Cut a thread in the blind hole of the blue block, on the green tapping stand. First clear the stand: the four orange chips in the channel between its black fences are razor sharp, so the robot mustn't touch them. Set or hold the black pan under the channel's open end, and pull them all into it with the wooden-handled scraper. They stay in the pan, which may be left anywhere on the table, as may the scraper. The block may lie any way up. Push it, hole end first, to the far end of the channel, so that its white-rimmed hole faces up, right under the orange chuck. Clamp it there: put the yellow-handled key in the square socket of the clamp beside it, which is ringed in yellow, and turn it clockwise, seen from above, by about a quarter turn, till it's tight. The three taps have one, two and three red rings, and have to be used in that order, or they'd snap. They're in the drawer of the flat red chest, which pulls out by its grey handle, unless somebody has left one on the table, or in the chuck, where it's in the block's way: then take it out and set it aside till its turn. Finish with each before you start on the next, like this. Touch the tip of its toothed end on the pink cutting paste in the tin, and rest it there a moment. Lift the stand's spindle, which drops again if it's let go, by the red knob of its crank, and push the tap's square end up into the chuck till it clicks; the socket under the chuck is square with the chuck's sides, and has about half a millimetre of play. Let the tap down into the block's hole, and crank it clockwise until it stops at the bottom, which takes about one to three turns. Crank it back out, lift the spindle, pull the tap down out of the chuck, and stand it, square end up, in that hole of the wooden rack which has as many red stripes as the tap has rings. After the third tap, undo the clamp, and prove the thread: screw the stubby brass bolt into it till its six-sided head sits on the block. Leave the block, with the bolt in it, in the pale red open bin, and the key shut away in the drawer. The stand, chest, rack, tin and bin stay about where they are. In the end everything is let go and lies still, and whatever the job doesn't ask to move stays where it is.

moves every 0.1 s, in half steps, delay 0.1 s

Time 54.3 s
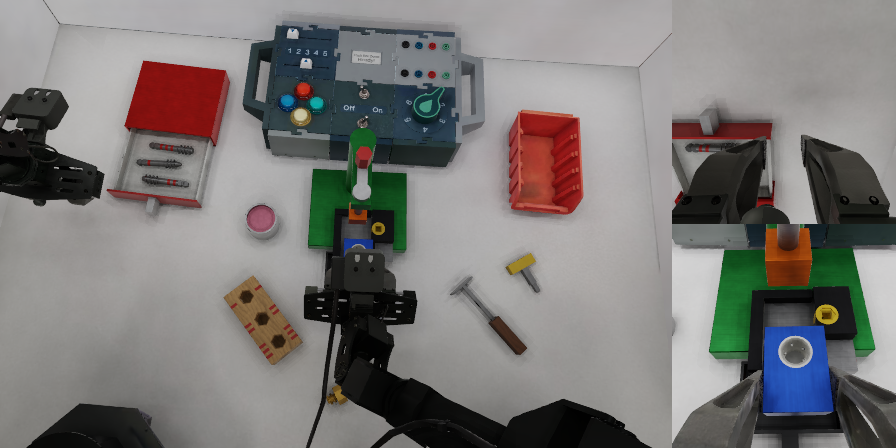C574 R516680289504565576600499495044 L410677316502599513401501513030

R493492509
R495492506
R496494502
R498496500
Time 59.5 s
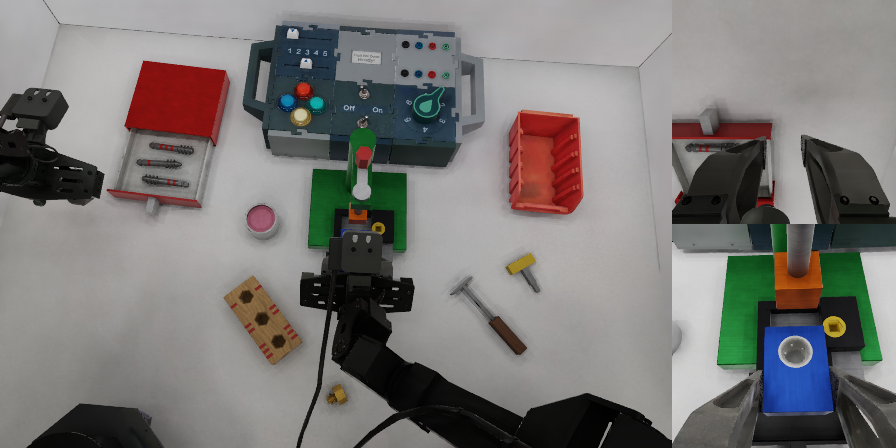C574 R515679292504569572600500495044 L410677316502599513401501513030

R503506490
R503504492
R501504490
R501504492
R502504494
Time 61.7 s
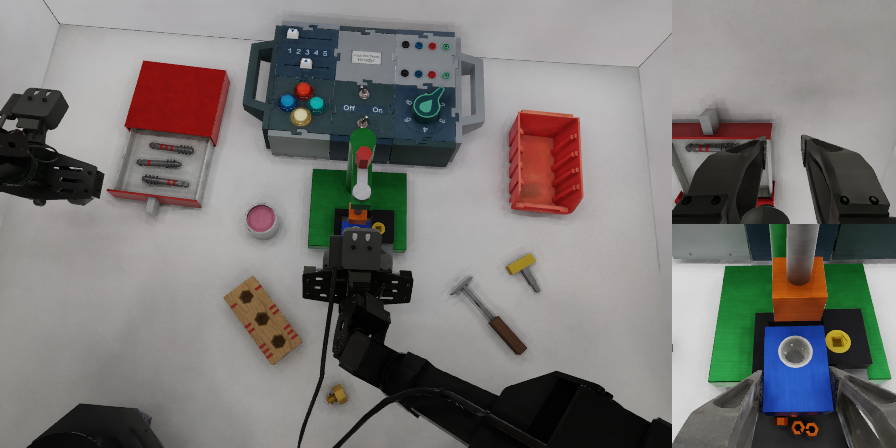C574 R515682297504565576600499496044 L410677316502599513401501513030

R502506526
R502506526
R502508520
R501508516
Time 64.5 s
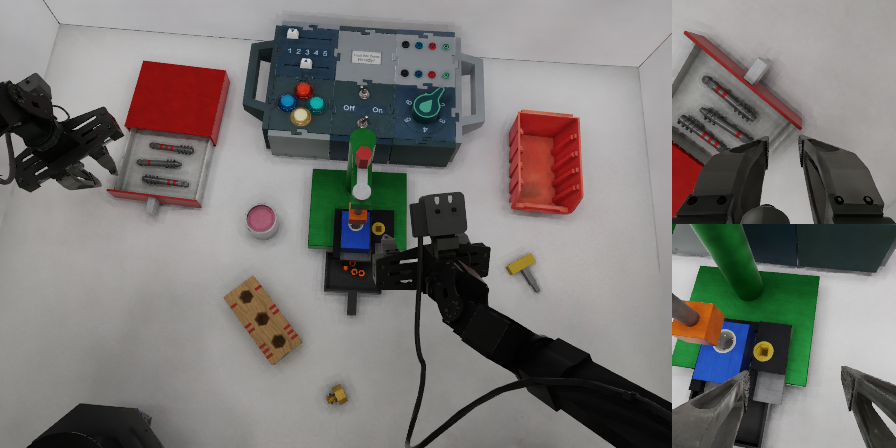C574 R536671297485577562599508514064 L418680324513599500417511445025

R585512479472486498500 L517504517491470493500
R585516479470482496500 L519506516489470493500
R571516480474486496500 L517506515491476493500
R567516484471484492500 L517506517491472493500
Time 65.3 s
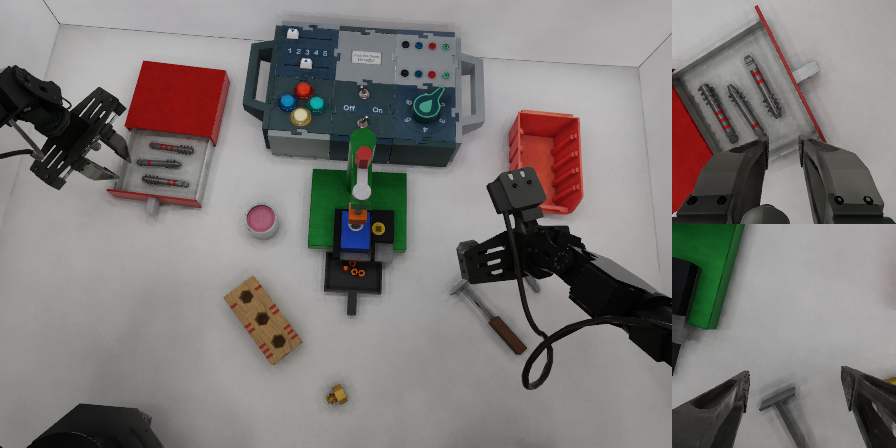C574 R563676293482593531595509528064 L423681328522598497446510416025

R565530487464482483500 L522506522489462491500
R565530489464482481500 L522504522489462491500
R541522491475488488500 L515504515491476493500
R535520491477490488500 L517504513493478493500
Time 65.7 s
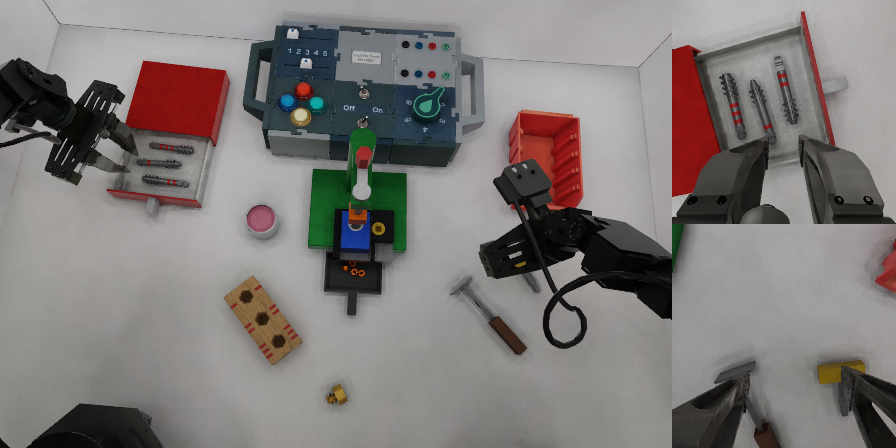C574 R572680292489598514593505536064 L426682331527596497465507407025

R534518493479490488500 L515504513494476495500
R534518493479490488500 L515502515494476495500
R526512494485494491500 L513502511496484496500
R520510494487494493500 L511502509496486496500
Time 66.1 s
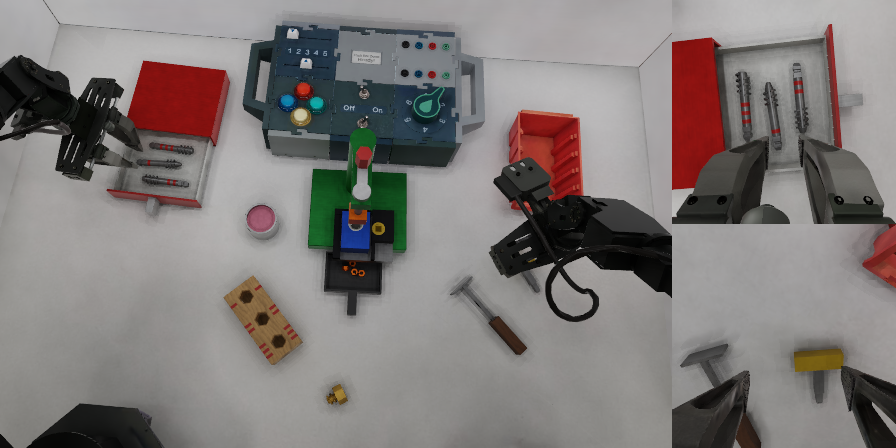C574 R578682292496600502591503542064 L427682333530595497479504402025

R517510493487496493500 L511502507496488496500
R517510493487496493500 L509500509496488496500
R515510493487496493500 L511502509496488496500
R518508497489496493500 L509502509498488496500
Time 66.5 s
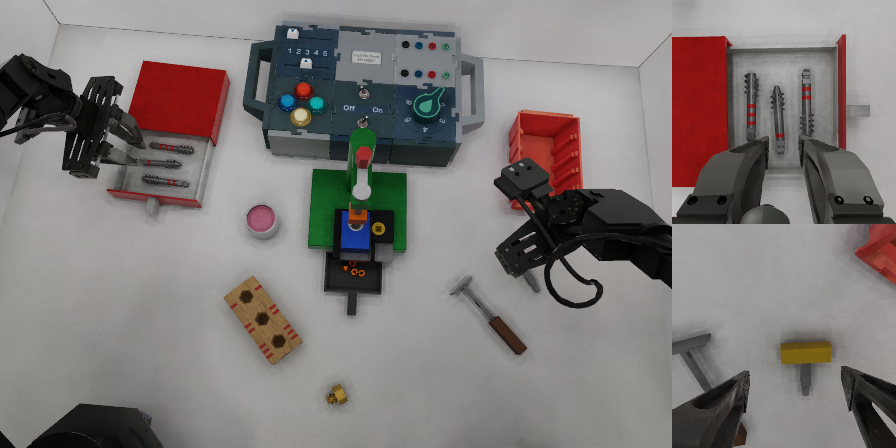C574 R581683291501600496589501545064 L429683334532595498487502401025

R518510495487496493500 L509502509498488498500
R512508495490498495500 L509500507498490498500
R508506495494500497500 L506500505
R502502496 L504500504
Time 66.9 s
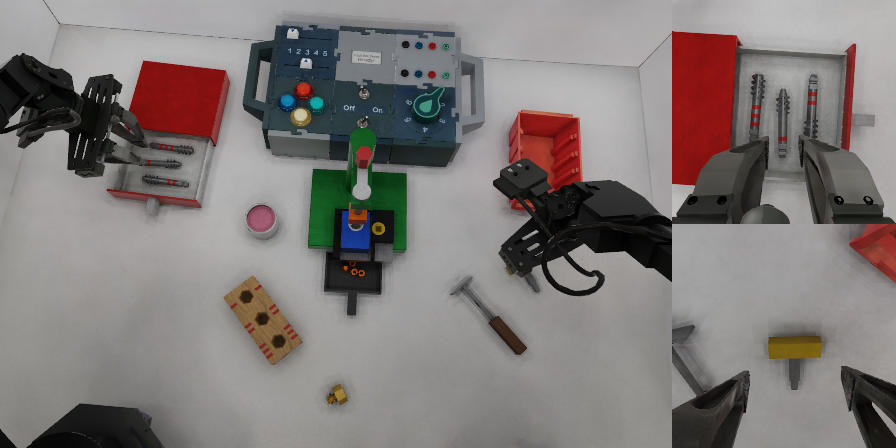C574 R584684291505599491588500547064 L430683335534594498494500400025

R500504496 L504500504
R498504496 L504502502
R498504496 L504498502
R500502496
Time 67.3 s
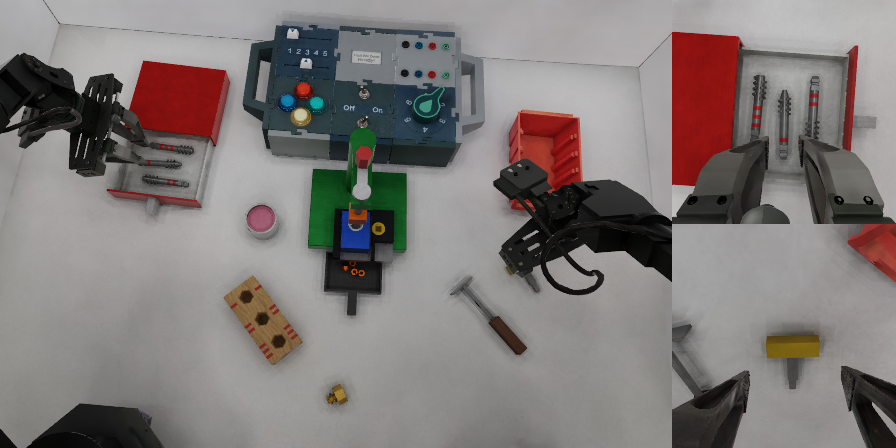C574 R584684291506599490588499547064 L430683335534594498494500400025

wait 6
R500516498 L504516500
R502528496 L512530499
R502534496 L512532499
R502524496 L510522497
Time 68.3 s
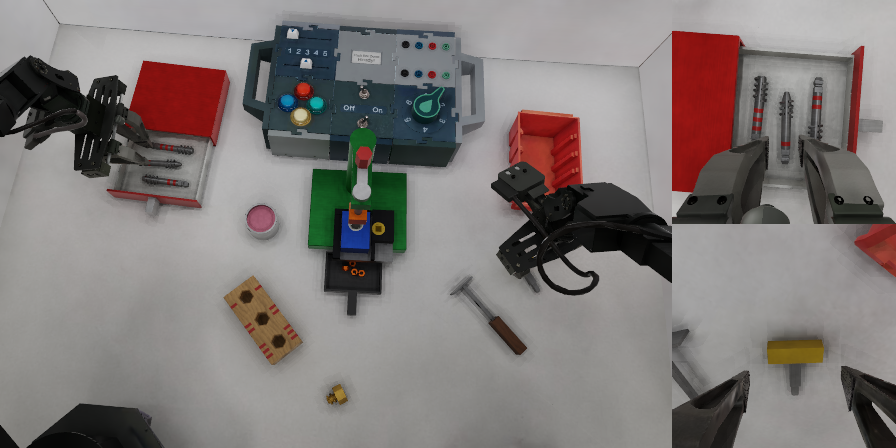C574 R584688291505599490588500547064 L431686336534594499495501400025

R501520492 L508520495
R503520492 L507520493
R503520492 L507522491
R503520490 L507522493
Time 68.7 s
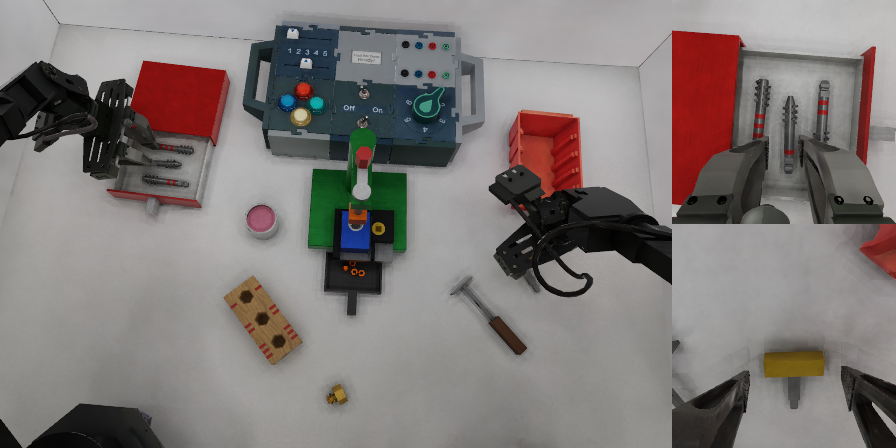C574 R584691291505599490588500547064 L432688336534594499495501400025

R501520490 L507522491
R501520488 L507522489
R501516486 L505518490
R501510488 L505512490
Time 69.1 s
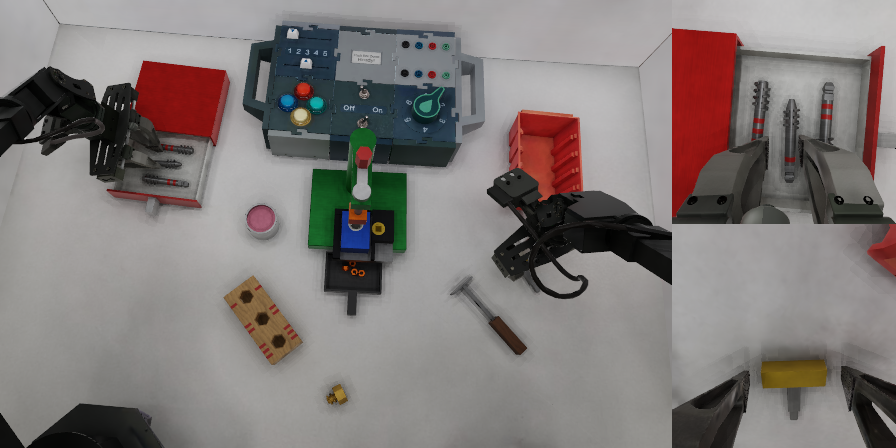C574 R584694291505599491588500547064 L433691336534594499495501400025

R501506490 L501508490
R501504490 L499506490
R501504490 L501506490
R501504490 L502504494
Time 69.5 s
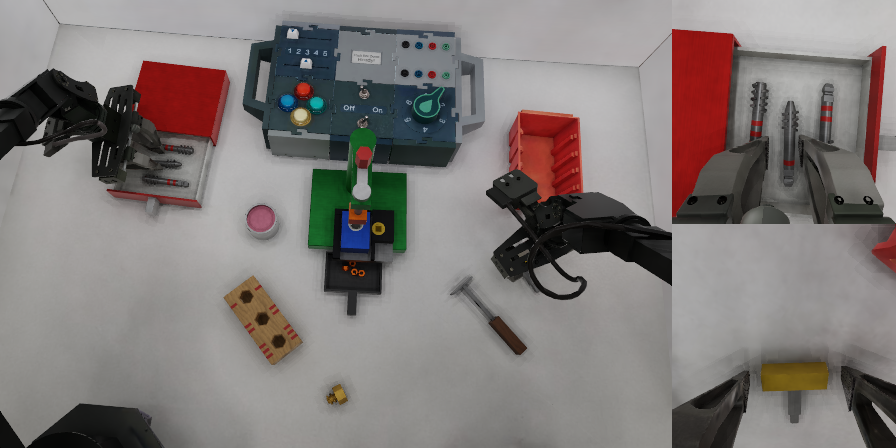C574 R584694291505599490588500547064 L433692336534594499495501400025

R499502492 L502502496
R500500494
hold
hold
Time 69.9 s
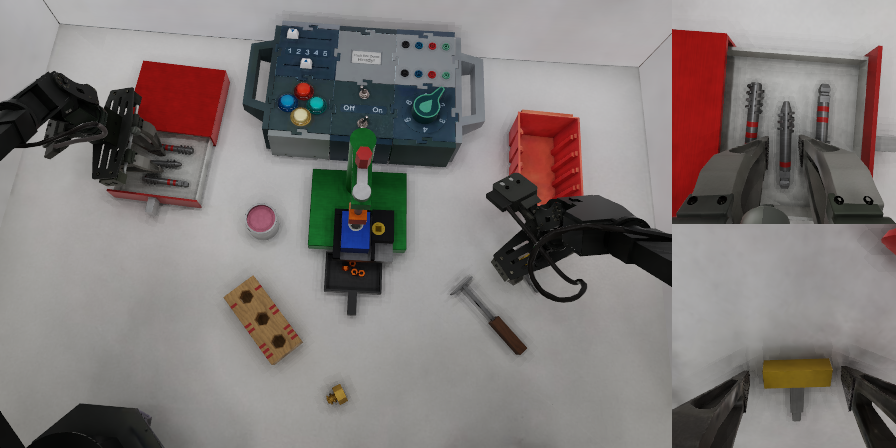C574 R585695290506599490588500547064 L434692335534594498494500400025

hold
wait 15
R500500500500498500460 L500500500500502500475
R500500502500498500460 L498500500500500500475
R500500502500498500460 L498500500500500500487
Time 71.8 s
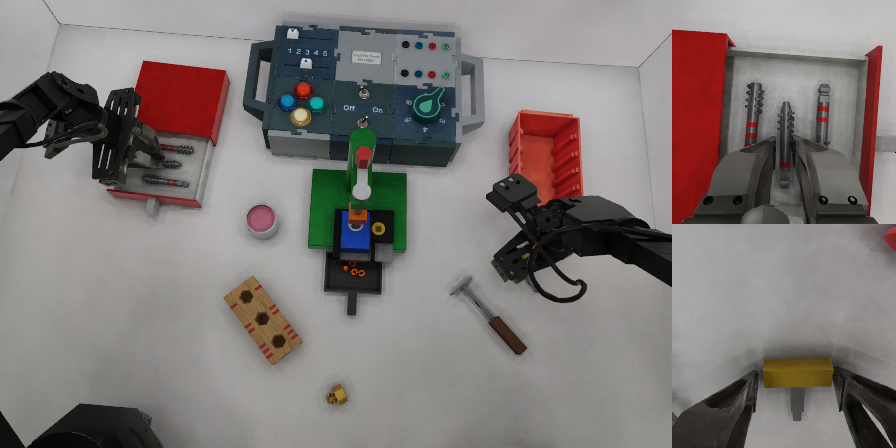C574 R585695289506599490588500547049 L434692335534594498494500400011

R500500500500500500460 L500500500500500500491
R500500500500500500460 L500498500500500500491
R500500500500500500460 L500500500500500500491
hold
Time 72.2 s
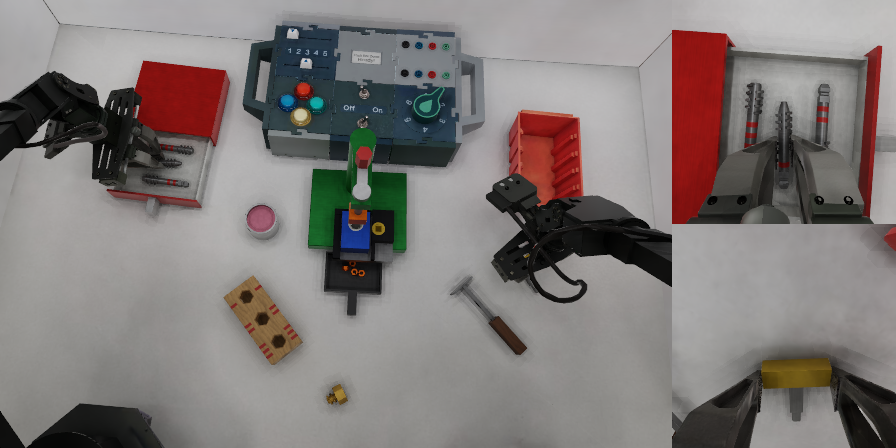C574 R585695289506599490588500547046 L434692335534594498494500400010

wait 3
R494470502504498500490 L506470498504502502491
R488438505508496497490 L512440495506504503491
R478438506519486492490 L518436499519512510491
R471454508529478490490 L522446498529520516491
R463472509535472491490 L524462500536524519491
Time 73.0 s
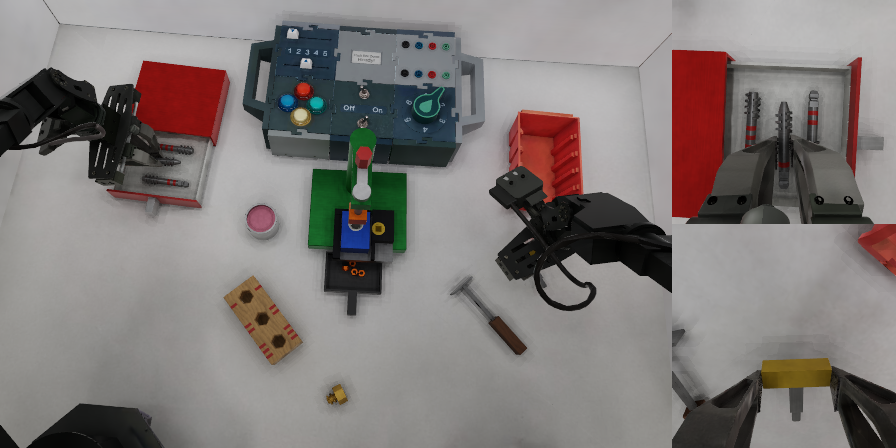C574 R583687290509600497586494550046 L435687334531595502490505401010

R463476511538470495490 L526466498536526519491
R459476513538470499490 L526468498536526519491
R457476514538472503490 L526470496536526519491
R453476514539472507490 L526472496536526519491
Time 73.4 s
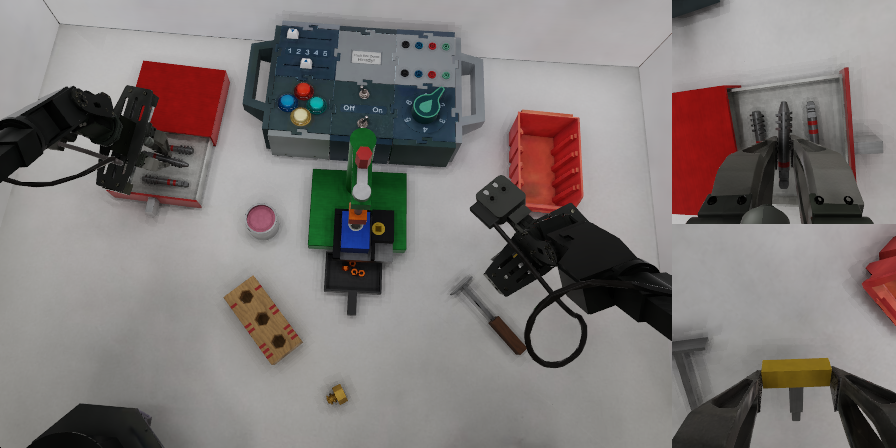C574 R577682292510597521576479561046 L440683332522596516473522406010

R451476512539472509490 L526472498536528519491
R449476512537472513490 L526472496534528519491
R447476512536472517490 L528472496534528519491
R445478513534474521490 L528474496536528519491
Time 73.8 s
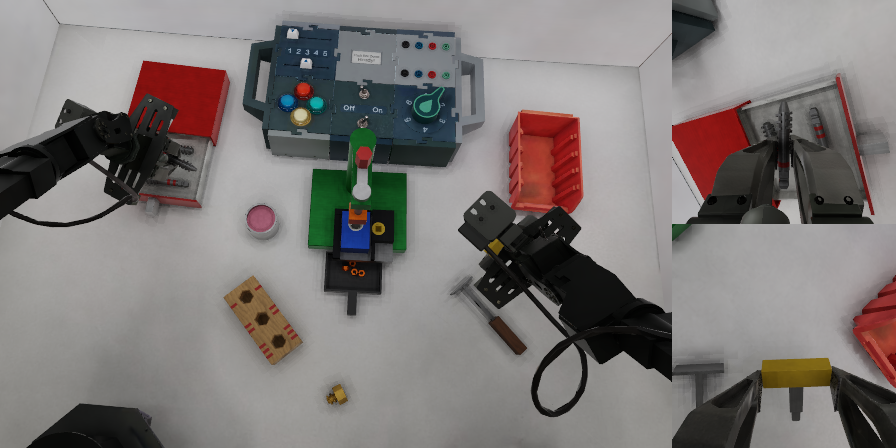C574 R569677295499590544567468567045 L444679331515594532454535418010

R445480511532474523490 L527478492534530519491
R443480513528474528490 L526478494534530519491
R443484511525476532490 L525478492534530519491
R447488510521476534490 L527480490534530519491
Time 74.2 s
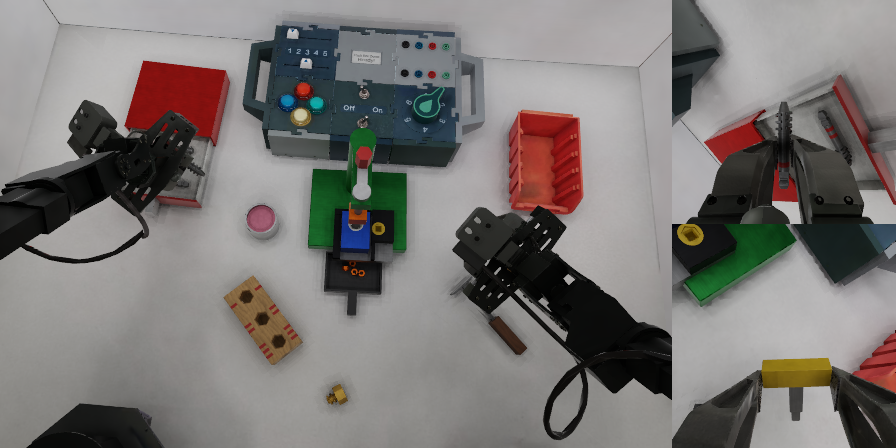C574 R559672297478578559562464570045 L449677329512588546437543435010

R444496507515474535490 L529480490534530519491
R446500506507474538490 L529484488532530519491
R444502507503472538490 L531484487532530517491
R447500514501474540490 L531486485532530517491
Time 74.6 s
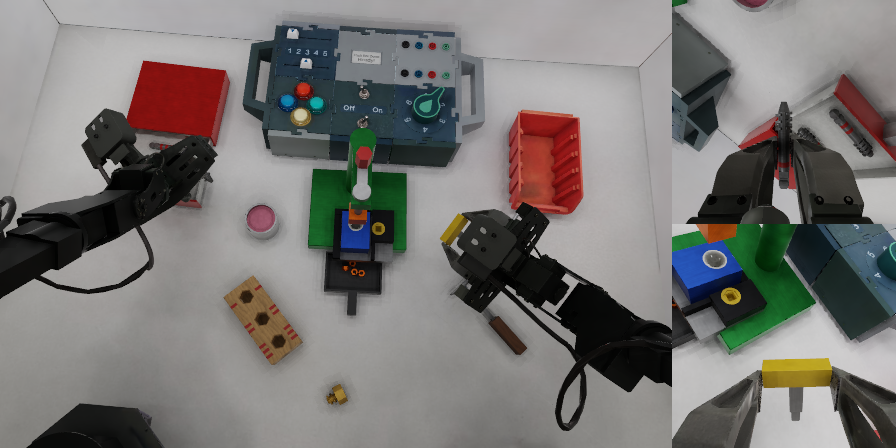C574 R550670298454565560557470576045 L454675326512579560422545457010

R447500516499472540490 L531486483532530519491
R449502514497472540490 L533488483532532519491
R451504512497472540490 L533486481532530519491
R453506510497470538490 L530492479530530520491
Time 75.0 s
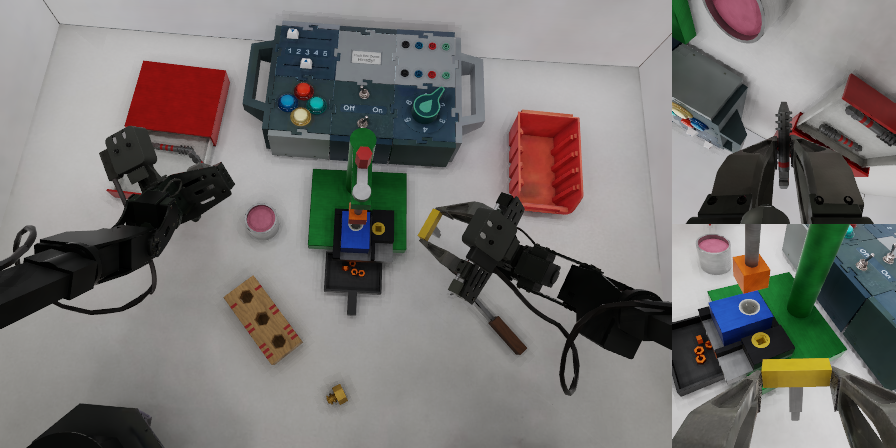C574 R541669300431552550549483586045 L459673323516569570411541480010

R453506512495470537490 L532496475530530520491
R457504512495468537490 L532502473530530520491
R457506512495468535490 L532506471528530520491
R459506509497466532490 L534508469530530520491
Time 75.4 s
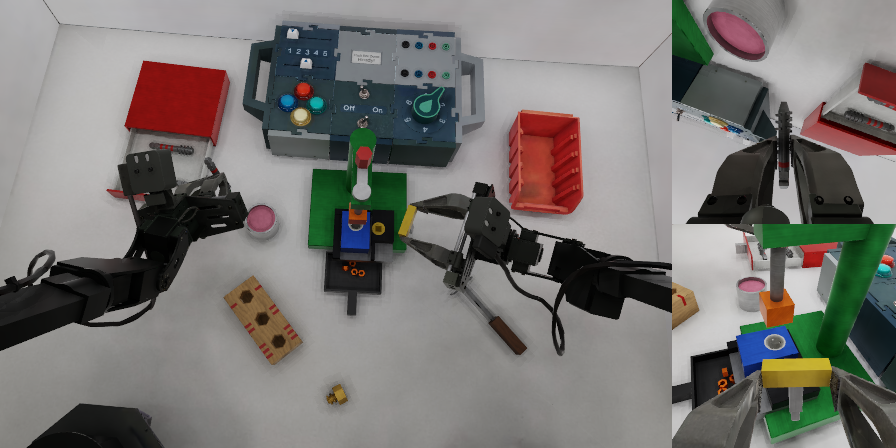C574 R533669301413536534534494594045 L465671320522557579405531504010

R461506509497464532490 L536508469530530518491
R460506507498460530490 L535508467530530518491
R458504507500460528490 L535506467530530518491
R470504500499472518490 L535508465532528517491
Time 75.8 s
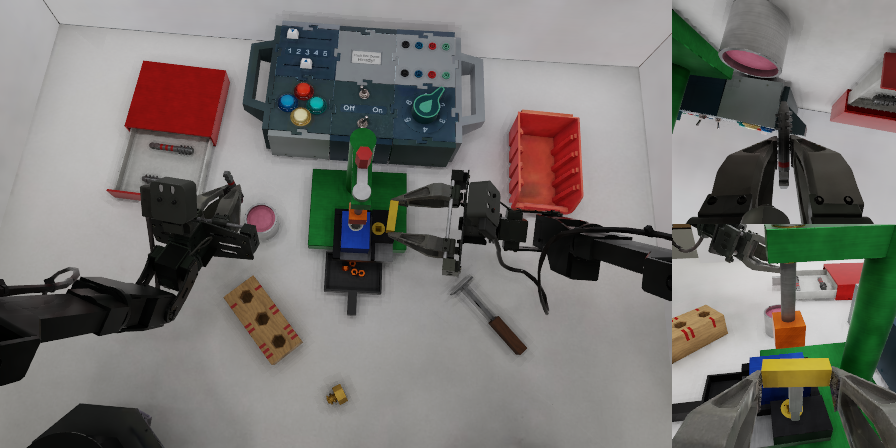C574 R527670303403520514514499599045 L471671315532545584405518526010

R480502498501486508490 L535508465531528515491
R490502497498494504490 L530518469525522512491
R492502499 L520524476519516508491
R492502499 L514524481512512505491
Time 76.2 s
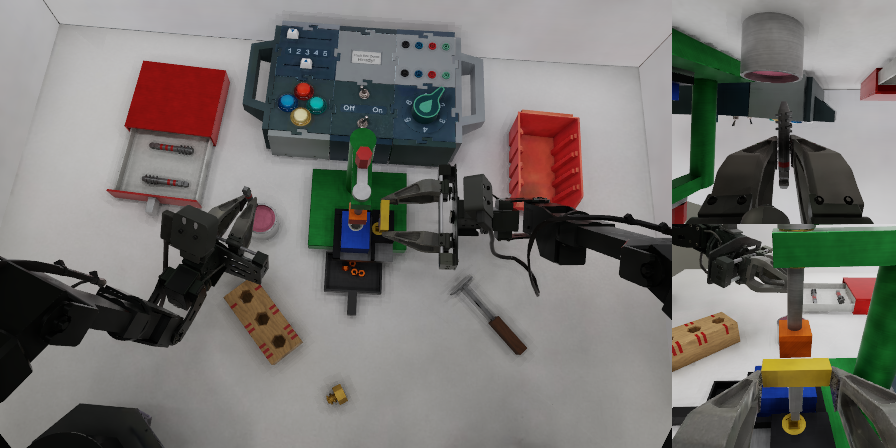C574 R525670303401515506506499600045 L477672311541532585409504542010

R494502500 L507524485506506503491
R496502500 L501524490
R496500500 L503524492
L502524496
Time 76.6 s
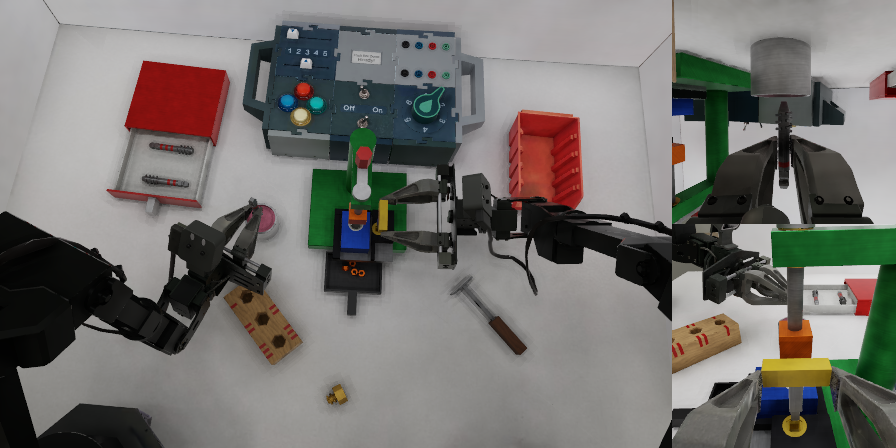C574 R524670303401514505505500600045 L478675309544530585411500546010

L502522498
L500520498
L500514498
L500508500
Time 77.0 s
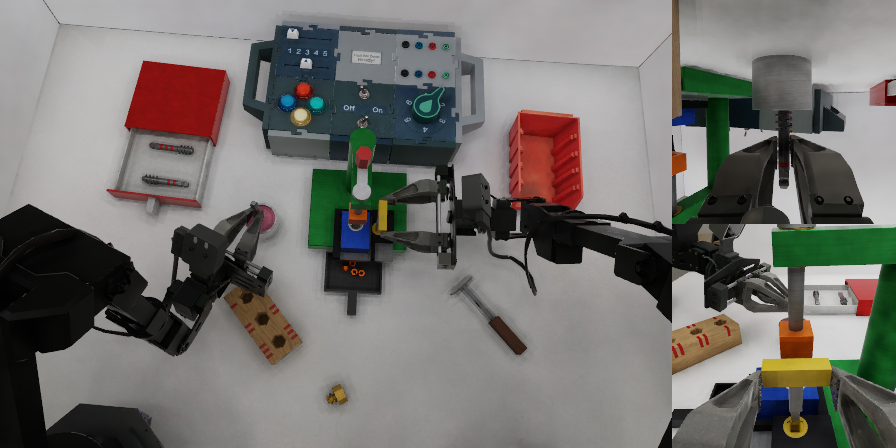C574 R524670303401514505505500600045 L478678309544530585411500546010

L500508498
L500508498
L500510496
L500510496
L500508498
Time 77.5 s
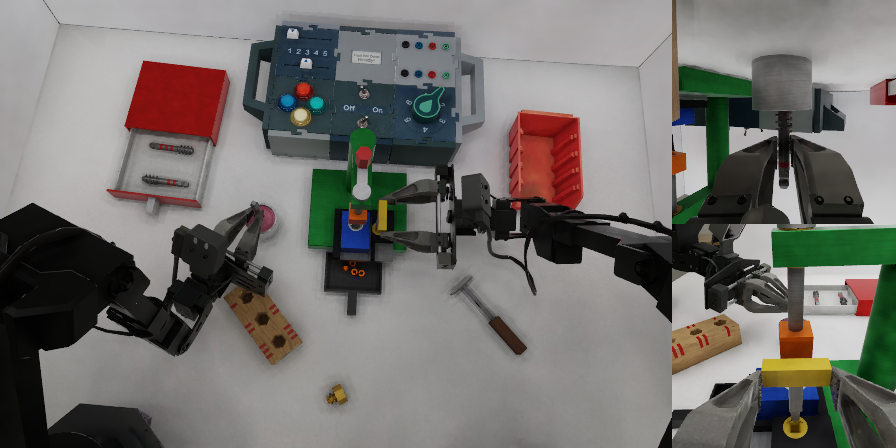C574 R524670303401514505505500600045 L478678309544529585411500546010

L500508498
L500510496
L500508496
L500508498
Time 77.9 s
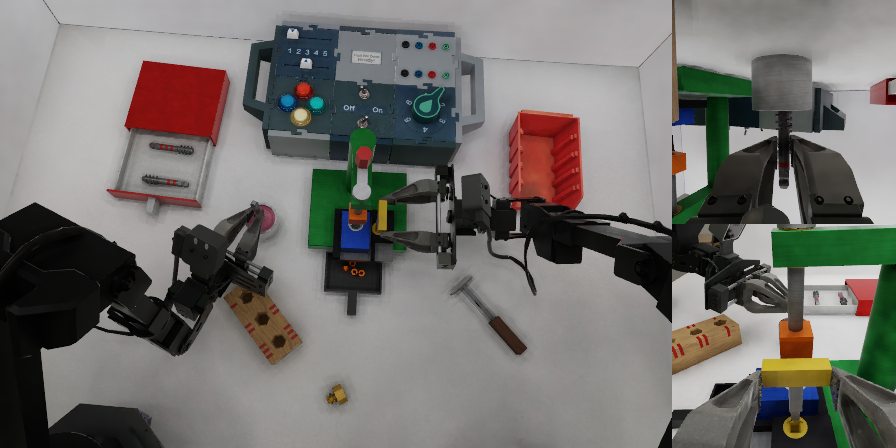C574 R524670303401514505505500600046 L478678309544528585411500546010

L500508496
L500506498
L500506496
L500506498
L498508496
L500506496
L498508496
L500508496
L498508496
L500506498
L498508496
R500508500502500498490 L500508496
R502514500 L500506498
R502514498 L500508498
R502514500 L500506498
R500514502 L500508496
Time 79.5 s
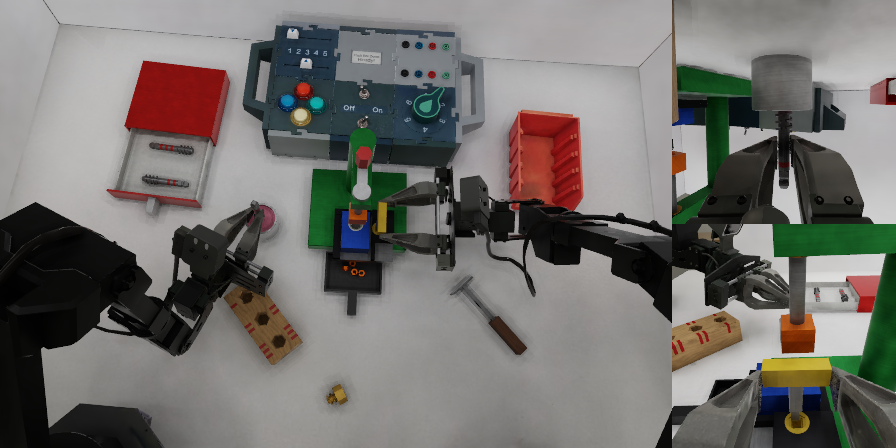C574 R524672303401514505505501600046 L478678309544528585411500546010

R500512502 L498508496
R500514502 L498508496
R502516502 L498508496
R502514500 L500506498
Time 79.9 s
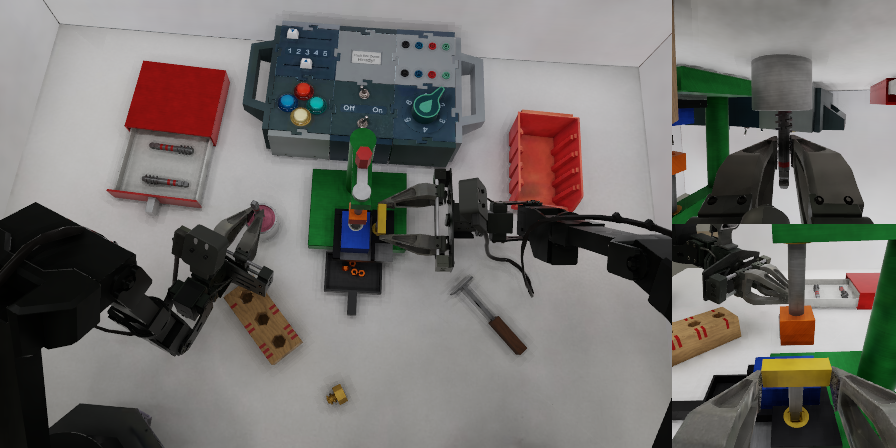C574 R524674303401514505505500600046 L478678309544528585411500546010

R500508500 L500508496
R500504500 L500506498
L498508496
L498508496
L500506498
L498508496
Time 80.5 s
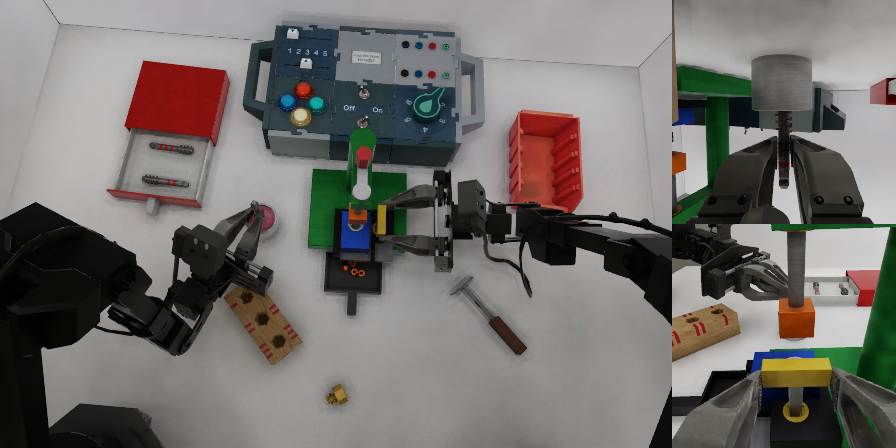C574 R524675303401514505505500600046 L478678309544528585411500546010

L498508496
L498508496
R500502500500516498490 L500506498
R500502500500532498490 L498508496
R500498500500542500490 L500506498
R500498500498544498490 L500506498
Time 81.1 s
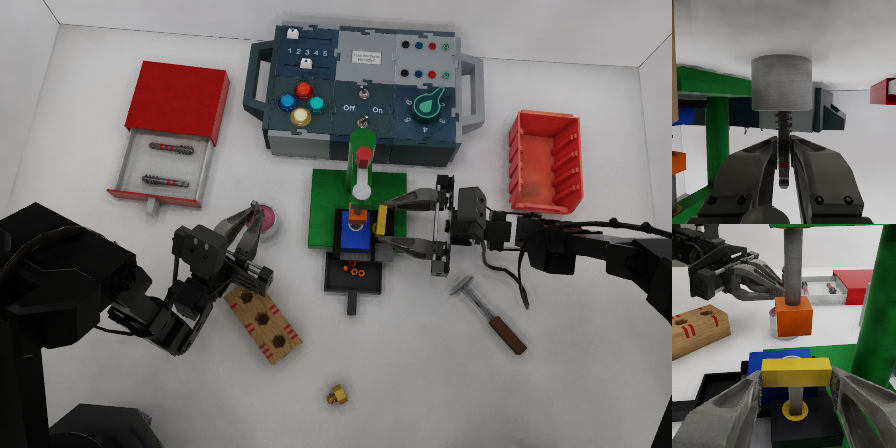C574 R524676303402514516516499599046 L478678309544528585411500546010

R498500500498546498490 L500506498
R498500500498548498490 L500506496
R500498500498548498490 L500508496
R500498498498546498490 L500508496
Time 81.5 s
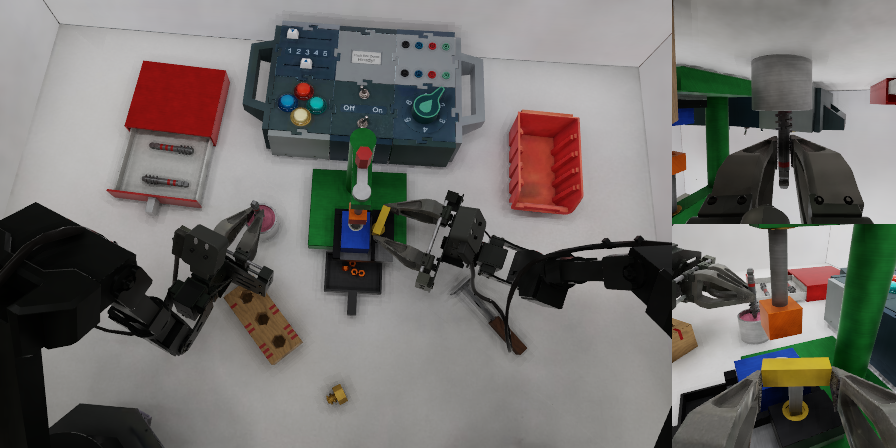C574 R524676303410514541542499591046 L478678309544528585411500546010

R500498498498546498490 L500508496
R500498500498548500490 L498508498
R502498500500548500490 L500508496
R502500498500546498490 L500506496
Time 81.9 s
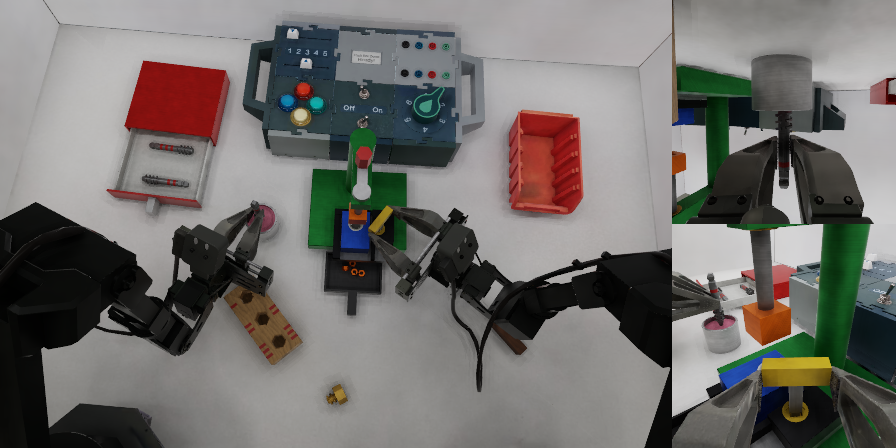C574 R524676304425515564565500576046 L478678309544528585411500546010

R504498498500546498490 L498506498
R504498496500546500490 L500506496
R504498498500546500490 L500508496
R504496496500546500490 L498506498
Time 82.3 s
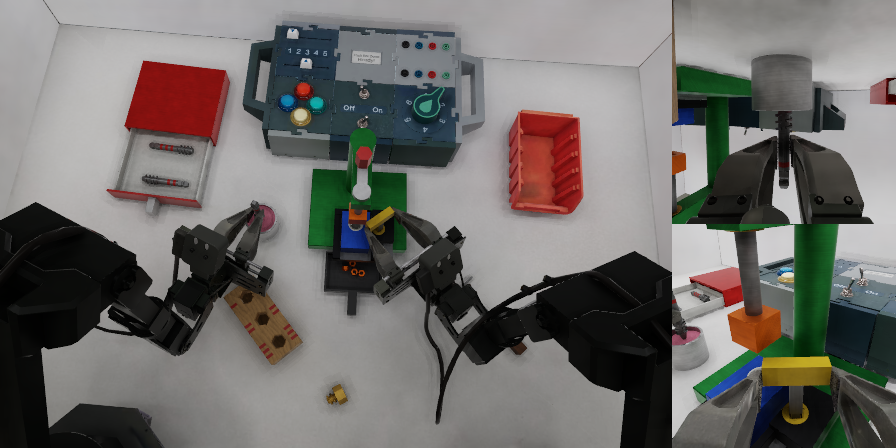C574 R524676305446515583583499555045 L478678309544528585411500546010

R504498496500546500490 L498508498
R504498496500546500490 L500506498
R504498496500546502490 L498508496
R504498496500544502490 L500508496
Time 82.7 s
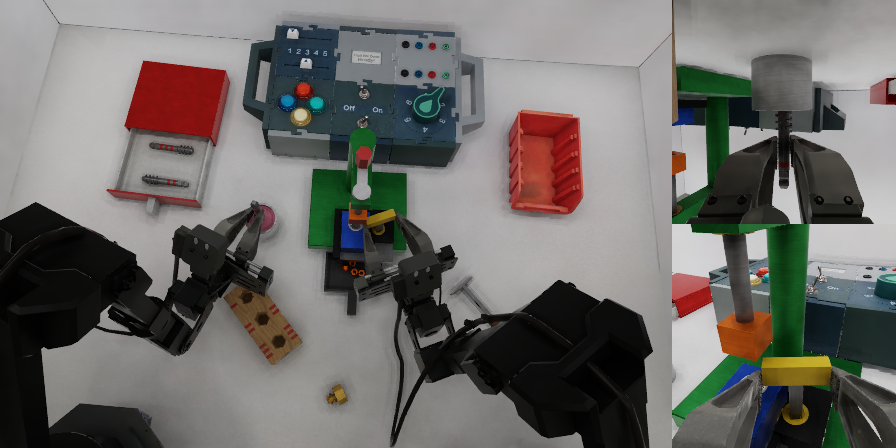C574 R525676305471515594595499530045 L478678309544528585411500546010

R504500496500544500490 L500506498
R502500496500544500490 L500506496
R502500496500546500490 L500508496
R502500496500546502490 L500506498
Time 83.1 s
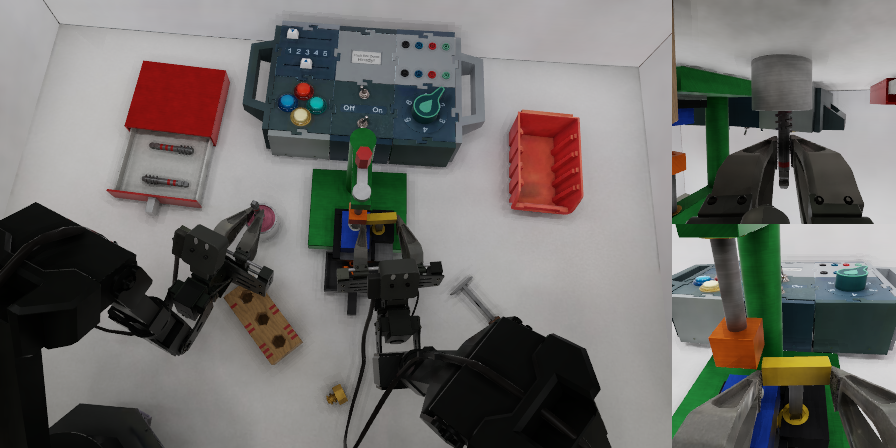C574 R525676305497515599600499503045 L478678309544528585411500546010

R500500494500546502490 L500508496
R500500496500546502490 L500506496
R498500496500528502490 L500506496
R500498498500512502490 L500508496
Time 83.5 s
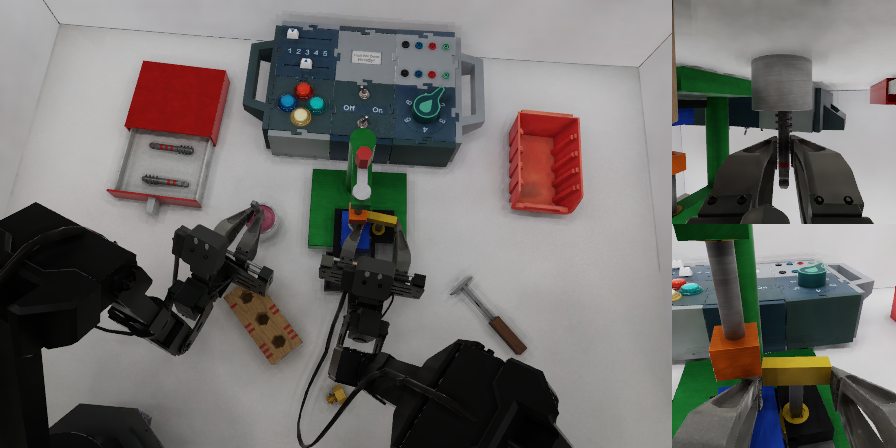C574 R525676304523515596597498477046 L478678309544528585411500546010

L498508496
L498506498
L500508496
L500506498
L500506498
L498506498
L500508496
L500508496
L500508496
L500506496
L500508496
R500498500500510500490 L500506496
R500500500500520502490 L500508496
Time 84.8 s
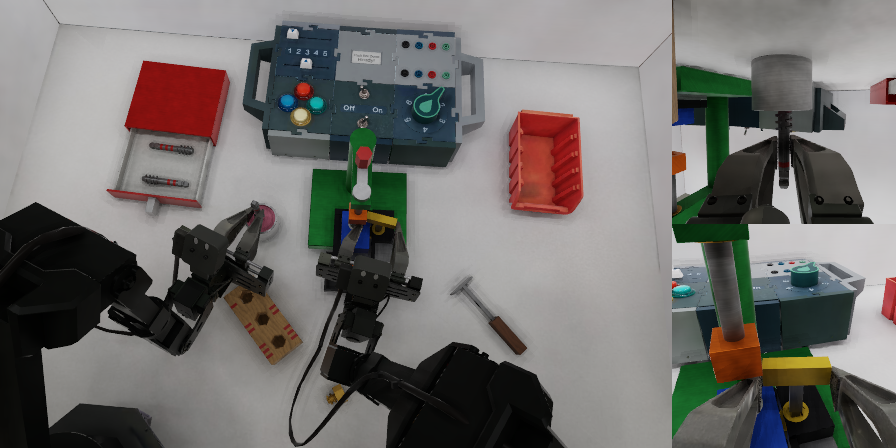C574 R525675304527515595596499473045 L478678309544528585411500546010

R500500500502518500490 L500506496
R500500500502510500490 L500508496
L500506496
L500506496
